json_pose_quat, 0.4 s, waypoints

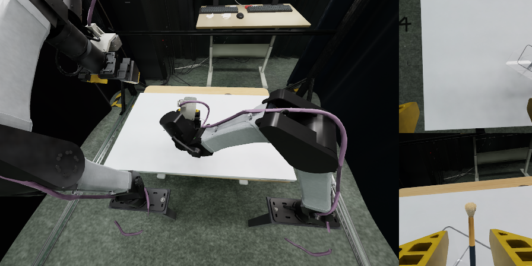R 320 126 145, 98 5 -20, 3 -100 -8, 35. L 280 326 314, 46 -1 -89, 0 -100 1, 94. Camera -87 34 563, 58 8 -81, 8 -100 -4
{"right": {"position": [0.320, 0.126, 0.145], "rotation": [0.041, -0.774, 0.012, -0.632], "gripper": 0.035}, "left": {"position": [0.280, 0.326, 0.314], "rotation": [0.007, 0.971, 0.000, 0.238], "gripper": 0.094}}

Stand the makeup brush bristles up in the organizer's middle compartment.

{"right": {"position": [0.309, 0.062, 0.206], "rotation": [0.052, -0.803, -0.045, -0.592], "gripper": 0.046}}
